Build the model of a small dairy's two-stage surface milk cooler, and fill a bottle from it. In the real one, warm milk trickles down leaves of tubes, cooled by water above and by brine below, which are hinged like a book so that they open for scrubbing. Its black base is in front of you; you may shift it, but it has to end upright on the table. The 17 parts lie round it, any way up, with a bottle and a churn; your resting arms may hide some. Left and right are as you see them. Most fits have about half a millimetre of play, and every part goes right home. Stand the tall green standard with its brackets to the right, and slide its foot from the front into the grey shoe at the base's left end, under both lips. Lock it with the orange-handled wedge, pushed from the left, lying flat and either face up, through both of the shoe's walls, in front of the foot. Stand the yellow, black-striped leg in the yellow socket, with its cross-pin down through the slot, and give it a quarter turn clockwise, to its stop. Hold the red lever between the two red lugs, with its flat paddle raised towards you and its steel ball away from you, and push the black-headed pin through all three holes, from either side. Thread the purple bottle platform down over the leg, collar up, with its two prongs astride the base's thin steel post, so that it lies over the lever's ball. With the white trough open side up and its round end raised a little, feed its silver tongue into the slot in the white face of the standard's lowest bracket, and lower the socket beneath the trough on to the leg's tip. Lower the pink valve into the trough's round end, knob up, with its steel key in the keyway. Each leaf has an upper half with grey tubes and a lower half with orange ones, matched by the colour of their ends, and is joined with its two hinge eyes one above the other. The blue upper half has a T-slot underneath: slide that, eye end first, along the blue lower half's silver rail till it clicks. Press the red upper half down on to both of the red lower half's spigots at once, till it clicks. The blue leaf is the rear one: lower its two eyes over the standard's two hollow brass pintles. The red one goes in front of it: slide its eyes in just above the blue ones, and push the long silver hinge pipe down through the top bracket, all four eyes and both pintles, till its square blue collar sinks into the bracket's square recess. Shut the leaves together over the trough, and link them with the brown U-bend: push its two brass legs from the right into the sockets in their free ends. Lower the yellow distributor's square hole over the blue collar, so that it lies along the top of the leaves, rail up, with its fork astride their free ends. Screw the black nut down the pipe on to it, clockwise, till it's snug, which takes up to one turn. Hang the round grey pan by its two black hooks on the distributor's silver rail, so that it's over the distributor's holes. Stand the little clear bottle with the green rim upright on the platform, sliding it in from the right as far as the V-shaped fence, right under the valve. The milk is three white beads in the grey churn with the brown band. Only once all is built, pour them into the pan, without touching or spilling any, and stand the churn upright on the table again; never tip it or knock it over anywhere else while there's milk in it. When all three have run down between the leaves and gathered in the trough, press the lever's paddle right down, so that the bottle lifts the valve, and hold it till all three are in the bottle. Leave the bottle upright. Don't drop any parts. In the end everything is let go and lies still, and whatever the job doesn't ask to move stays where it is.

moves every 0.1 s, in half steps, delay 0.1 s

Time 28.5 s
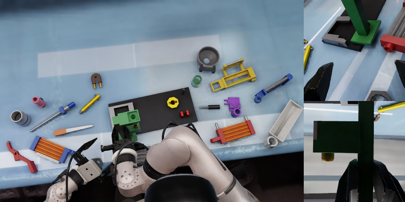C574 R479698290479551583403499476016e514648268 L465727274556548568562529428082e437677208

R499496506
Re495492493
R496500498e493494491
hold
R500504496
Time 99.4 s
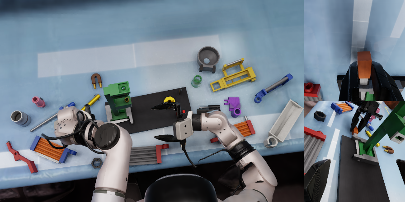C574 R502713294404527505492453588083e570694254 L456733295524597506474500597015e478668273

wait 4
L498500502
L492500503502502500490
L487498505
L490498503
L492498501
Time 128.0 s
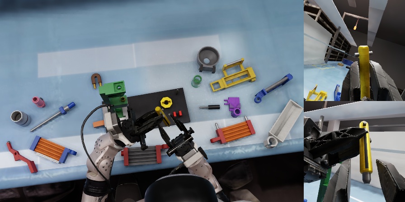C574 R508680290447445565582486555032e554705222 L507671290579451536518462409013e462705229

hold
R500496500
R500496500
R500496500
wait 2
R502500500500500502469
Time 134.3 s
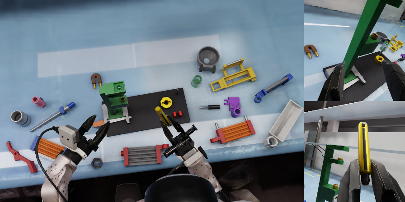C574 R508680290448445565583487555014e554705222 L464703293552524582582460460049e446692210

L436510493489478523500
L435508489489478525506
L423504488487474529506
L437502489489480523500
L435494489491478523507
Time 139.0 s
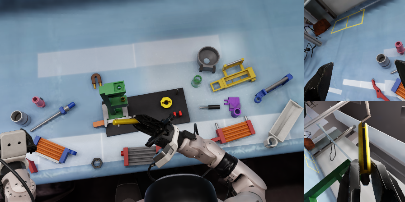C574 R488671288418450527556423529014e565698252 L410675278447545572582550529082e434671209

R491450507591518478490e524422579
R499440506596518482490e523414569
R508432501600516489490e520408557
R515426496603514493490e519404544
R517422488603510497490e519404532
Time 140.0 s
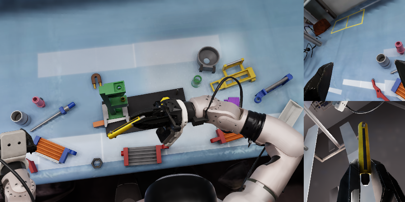C574 R491647280409470471539462416014e574660271 L410675278447545572582550529082e434671209

R527456473574496502490e512444483
R527462477564498503490e510454481
R522466482552498504490e510464483
R519470490540500504490e508472485
R513474495528500503490e503482490
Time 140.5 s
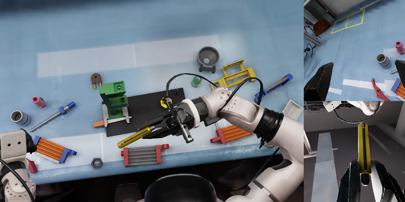C574 R496642273411489457543501410014e577649268 L410675278447545572582550529082e434671209

R508476501517502506490e503490494
R506476505511502507490
R503474506509504507490
R503476508509504507490
R503476508509504507490
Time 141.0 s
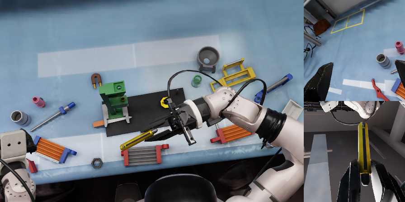C574 R496641272411492455545506411014e577647268 L410675278447545572582550529082e434671209

R503480506507502507490
R502486502506502505490
R502492500
R500496500
hold
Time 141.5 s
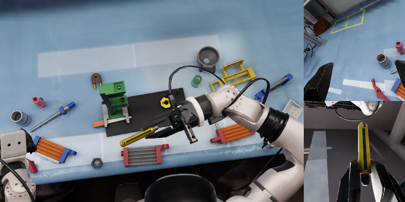C574 R497639273411491456543511410014e577647267 L410675278447545572582550529082e434671209

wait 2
R497506506498500498490e498500502
R492524521497504492490e491500509
R483554544494508481490e482502516
R477588564491514469490e473504525
R475622580493516457490e464506530
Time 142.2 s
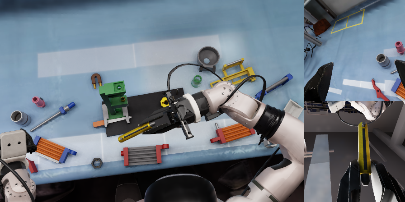C574 R495643277409496458542507409014e575647269 L410675278447545572582550529082e434671209

R482652587494518445490e456506531
R496676590499520434490e450504533
R517688588504520424490e449502529
R539688587511518419490e445502526
R561674585517514417490e445502522
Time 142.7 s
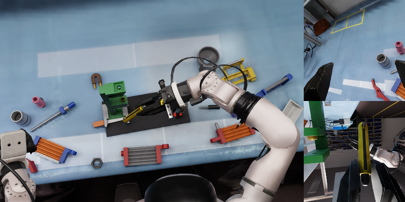C574 R491677294412535469530491405014e564648276 L410675278447545572582550529082e434671209

R577650583523512418490e448500516
R588622580526510424490e452498513
R588590574527508435490e461498508
R578560561524506446490e469498505
R558532545516504464490e482498502
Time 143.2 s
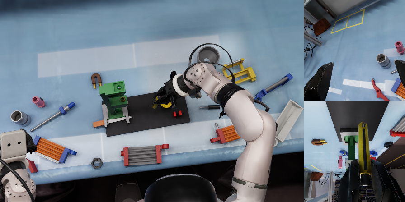C574 R504704309441579483521495402014e553648280 L410675278447545572582550529082e434671209

R535516526508504479490e492498501
R523506515505504489490
R517504508503502492490
R515504506503502494490
R515504508503504494490
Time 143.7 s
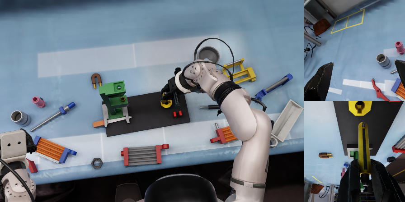C574 R508707312450585487521497402014e551648280 L410675278447545572582550529082e434671209

R513504507503502494490
R511502505
R508500505
R504498502
hold
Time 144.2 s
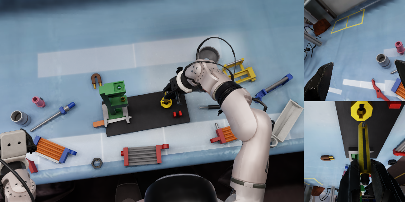C574 R509708313452587488520498402014e551648280 L410675278447545572582550529082e434671209

R502508504500502500490
R501514506
R499516506500504502490
R498516502
R498516500
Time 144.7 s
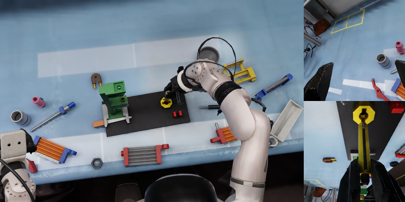C574 R510709314452587489518498402014e551649281 L410675278447545572582550529082e434671209

R496518500
R496518500
R496512498
R498506498e492498501
R496504498e492496501
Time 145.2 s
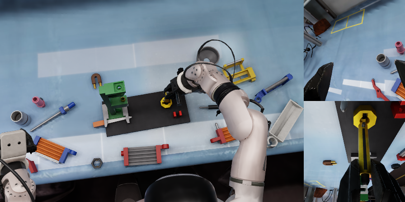C574 R510712314452587490518498402014e550652281 L410675278447545572582550529082e434671209

R496502498
hold
hold
hold
R498500496500498500490
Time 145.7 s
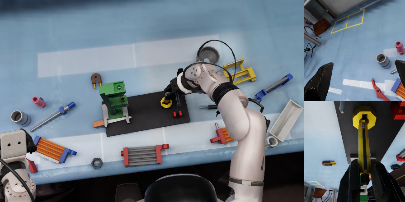C574 R510713314451587489518498402014e549651281 L410675278447545572582550529082e434671209

R499502494
R501502494
hold
hold
hold
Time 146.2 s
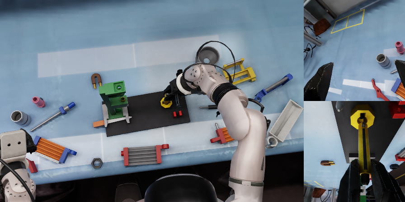C574 R510713313451587489519498402014e549651281 L410675278447545572582550529082e434671209

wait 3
R498504500
R498508500
R498512500
R500516498
R500518498
R500518498
R500518500
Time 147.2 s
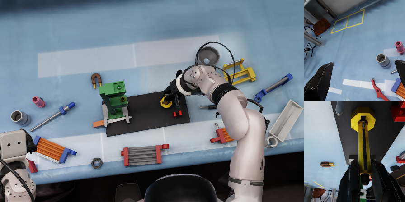C574 R509715313451587489519498402014e549652281 L410675278447545572582550529082e434671209

R500520500
R500520500
R500520498
R500520498
R500520498
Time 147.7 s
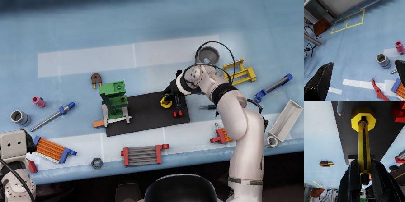C574 R509715314451586488520498402013e549653281 L410675278447545572582550529082e434671209

R500520498
R500520498
R500520498
R500520498
R500520498
R500520498
R500520498
R500520498
R500520498
R500516500
R500514502
R498512502
R496508500
R496506498
R495502493
R497498494
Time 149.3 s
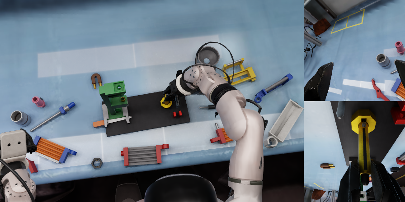C574 R510715314452587489519498402013e549653281 L410675278447545572582550529082e434671209

R501498492
R502500496
R504502500
R500502502
R496504498
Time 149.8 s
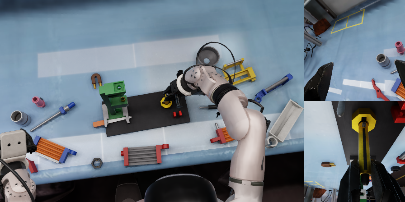C574 R510714314451587490518499402013e549652281 L410675278447545572582550529082e434671209

R496504496
R498504496
R498504496
R498504496
R498504496
R500504498
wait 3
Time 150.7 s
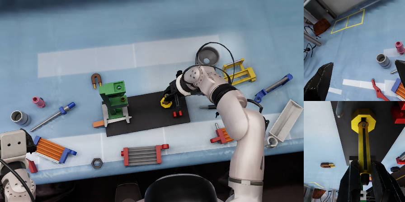C574 R510715314452587489519498402013e549652281 L410675278447545572582550529082e434671209

hold
R498500502
R496500504
R494500501
R494498497
R495500493
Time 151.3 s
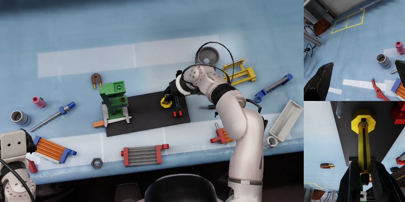C574 R510715314452587489519497402013e549653281 L410675278447545572582550529082e434671209

R495498489
R499498492
R501498492
R502498496
R504498498
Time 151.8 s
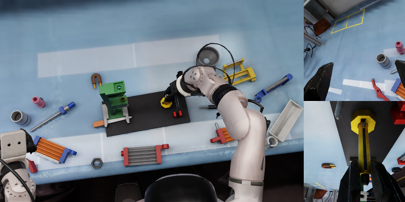C574 R510715313451587491517499401013e549652281 L410675278447545572582550529082e434671209

R504498502
R501500506
R498500502
R496500498
R496500498
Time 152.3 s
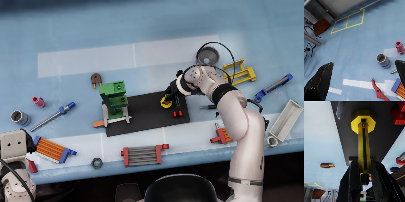C574 R510715314452587489519498402013e549653281 L410675278447545572582550529082e434671209

hold
R498496498
R498496498
R498498498
hold
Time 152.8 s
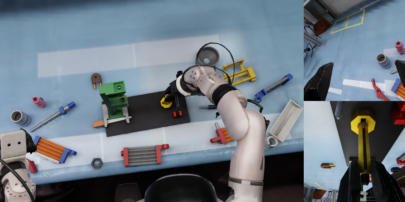C574 R510715313452587490518498402013e549652281 L410675278447545572582550529082e434671209

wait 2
R498500500498498502490
R498504500
R500508500
R500512500
R498516498
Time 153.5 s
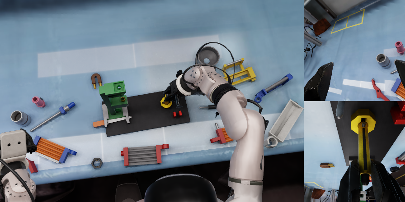C574 R510715314451587489519498402014e549653281 L410675278447545572582550529082e434671209

R498514498
R498508498
R498506498
R498504498
R498504498
R498504498
R498504498
hold
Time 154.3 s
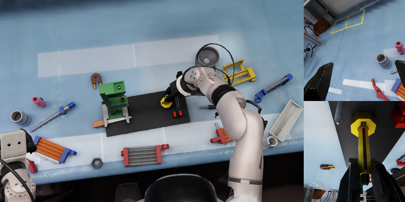C574 R510717314451587489519498402014e549654281 L410675278447545572582550529082e434671209

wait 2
R498504500
R498508500
R500508500
R500508498500498502490
R500508498
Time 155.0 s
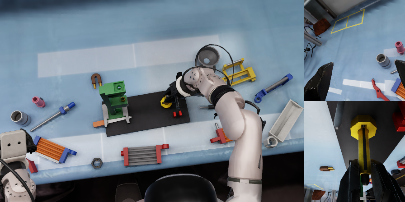C574 R510719314451587489519498402014e549656281 L410675278447545572582550529082e434671209

R498508500
R498504500
hold
hold
hold
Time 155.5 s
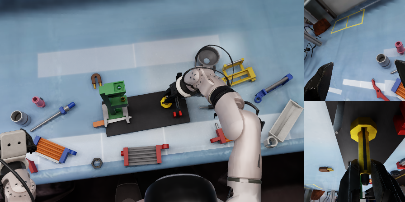C574 R510720314451586488520498402014e549656281 L410675278447545572582550529082e434671209

R498500500500514500490
R500500502500528500490
R498500500498538502490
R498500500498542502490
R498500500498542500490
R498502500498542500490
